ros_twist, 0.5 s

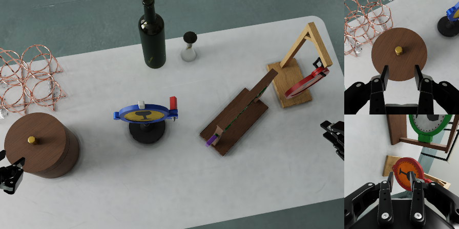R 359 -380 188, 73 24 -64, 56 33 76, 35. L 388 383 226, 55 -29 -79, -48 -88 -1, 48. Camera 202 34 1011, 29 -4 -96, -14 -99 0

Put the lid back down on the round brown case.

right_twist: {linear: {x: 0.000, y: 0.000, z: 0.000}, angular: {x: 0.00, y: 0.00, z: 0.00}}
right_gripper: {position: 0.036}
left_twist: {linear: {x: 0.000, y: 0.001, z: 0.001}, angular: {x: 0.00, y: 0.00, z: 0.00}}
left_gripper: {position: 0.048}
